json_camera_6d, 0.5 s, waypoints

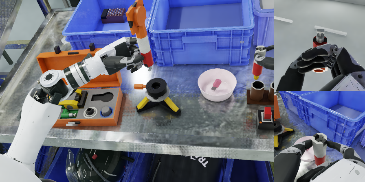R 323 -100 745, -48 -24 84, 79 -53 30, 23, tips 14 102 190, 12 156 200, -3 112 149, -21 118 147, -39 122 154. L 18 -90 677, 61 -15 -77, 48 -71 52, 23, tips 74 111 180, 67 161 185, 66 116 142, 83 113 134, 100 129 128. Camera 721, -19 -66 -72
{"right": {"position": [0.323, -0.100, 0.745], "rotation": [-0.371, -0.814, -0.447, 0.792, -0.529, 0.304], "gripper": 0.023, "thumb": [0.014, 0.102, 0.190], "index": [0.012, 0.156, 0.200], "middle": [-0.003, 0.112, 0.149], "ring": [-0.021, 0.118, 0.147], "little": [-0.039, 0.122, 0.154]}, "left": {"position": [0.018, -0.090, 0.677], "rotation": [0.624, 0.693, 0.361, 0.482, -0.705, 0.520], "gripper": 0.023, "thumb": [0.074, 0.111, 0.180], "index": [0.067, 0.161, 0.185], "middle": [0.066, 0.116, 0.142], "ring": [0.083, 0.113, 0.134], "little": [0.100, 0.129, 0.128]}}

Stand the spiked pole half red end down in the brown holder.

{"right": {"position": [0.336, -0.089, 0.761], "rotation": [-0.355, -0.828, -0.435, 0.823, -0.497, 0.275], "gripper": 0.000, "thumb": [0.014, 0.102, 0.190], "index": [0.012, 0.156, 0.200], "middle": [-0.003, 0.112, 0.149], "ring": [-0.021, 0.118, 0.147], "little": [-0.039, 0.122, 0.154]}, "left": {"position": [0.018, -0.090, 0.677], "rotation": [0.625, 0.692, 0.361, 0.482, -0.706, 0.519], "gripper": 0.000, "thumb": [0.074, 0.111, 0.180], "index": [0.067, 0.161, 0.185], "middle": [0.066, 0.116, 0.142], "ring": [0.083, 0.113, 0.134], "little": [0.100, 0.129, 0.128]}}
